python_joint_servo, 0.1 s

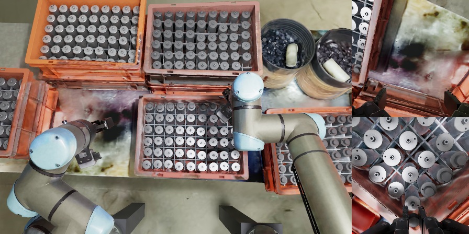R joints 92 -84 113 -125 -98 48, 510 -189 145, 12 -12 -99, 71 70 0, 17. L joints 58 -117 125 -111 -75 -48, 404 296 264, 33 12 -94, -33 94 0, 88. Camera 268 11 1013, 22 3 -97, 2 -100 -2
right.servo_j([1.607, -1.470, 1.970, -2.188, -1.709, 0.835])
right.gripper.move(0.017)
left.servo_j([1.021, -2.050, 2.179, -1.941, -1.307, -0.844])
left.gripper.move(0.088)

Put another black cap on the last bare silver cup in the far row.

right.servo_j([1.607, -1.422, 2.013, -2.278, -1.709, 0.835])
right.gripper.move(0.000)
left.gripper.move(0.087)
